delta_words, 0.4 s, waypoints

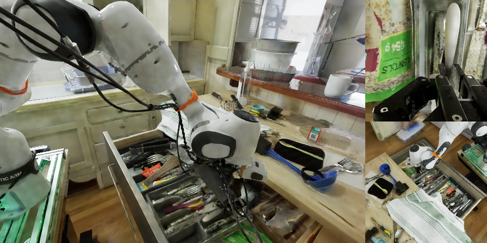R 164 528 408, -1 100 -1, -47 0 88, 17. Camera 417, 2 45 89, 100 -4 0

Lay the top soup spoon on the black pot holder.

R right 12 up 150 away 5 tipnear 2 ccw 23 tipright 12 close 17
